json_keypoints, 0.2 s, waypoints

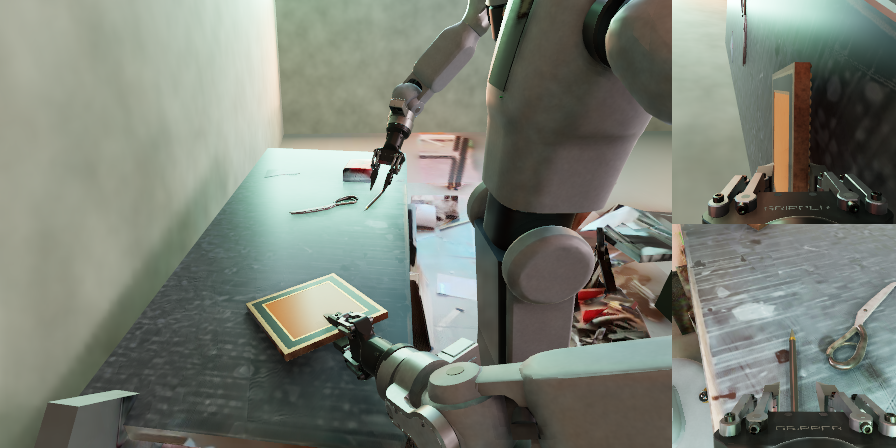R 232 -385 31, 36 65 -67, 88 -48 0, 33. L 367 170 43, 47 -81 -33, -18 28 -94, 31. Camera 367 689 531, -2 -87 -50, -100 2 0
{"right": {"points": [188.8, -463.5, 110.7, 208.5, -372.3, 30.7, 255.3, -397.8, 30.9]}, "left": {"points": [310.3, 267.9, 83.4, 362.6, 177.3, 19.3, 371.8, 162.9, 67.6]}}

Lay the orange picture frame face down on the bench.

{"right": {"points": [186.9, -465.2, 109.8, 206.9, -374.5, 29.6, 252.5, -399.5, 29.5]}, "left": {"points": [309.0, 265.3, 89.0, 354.7, 185.3, 7.2, 368.4, 162.5, 56.2]}}
